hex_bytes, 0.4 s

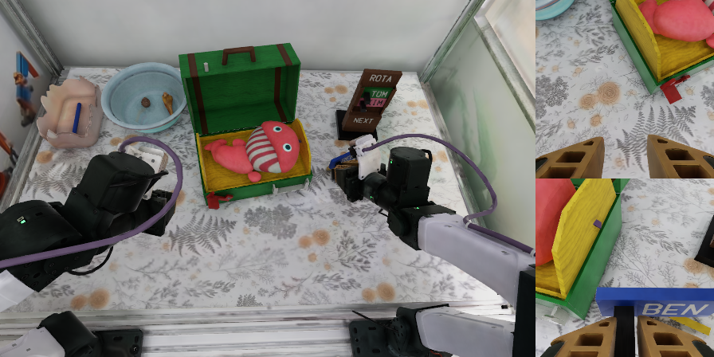R 206 603 361, -41 55 73, 88 3 48, 12. L -172 521 240, 14 77 62, 98 0 -21, 27. Camera 702, 5 88 48, 100 -6 0

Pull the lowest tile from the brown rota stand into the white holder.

7B354978B6D98BC98FFFF800800800800800800B68
